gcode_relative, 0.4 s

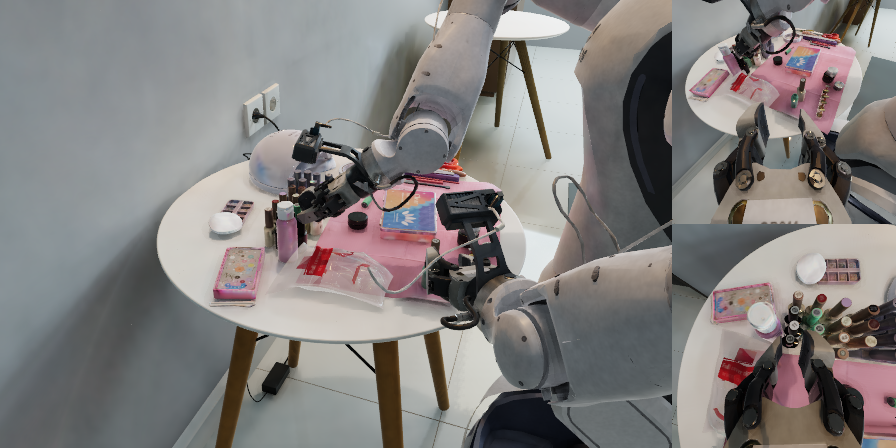R 524 50 72, 77 15 -61, 20 -98 0, 22. L 258 184 124, 55 -79 -26, -82 -57 0, 42. Camera 183 820 554, 30 -81 -51, -94 -35 1

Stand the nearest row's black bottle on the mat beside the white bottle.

T1 G91 G1 X0.2 Y-0.4 Z-1.1 A0.0 B0.0 C0.0 S22.4
T2 G91 G1 X0.0 Y0.0 Z0.0 A0.0 B0.0 C0.0 S41.9
